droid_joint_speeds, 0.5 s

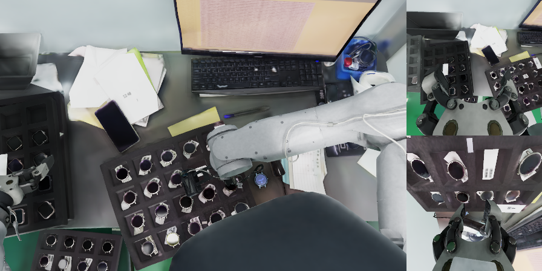R joints 8 -63 -27 -104 -13 -8 65, 333 -84 73, 0 0 -100, 100 0 0, 42. L joints 79 -54 -111 -124 38 -6 -75, 463 346 323, 79 -22 -57, -26 -96 0, 121. Camera 188 28 1002, 27 -10 -96, -33 -94 0

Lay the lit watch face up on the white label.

[0.04, 0.49, -0.12, -0.39, -0.24, -0.02, -0.04, 0.57, 0.00, 0.00, 0.00, 0.00, 0.00, 0.00, 0.00, 0.00]
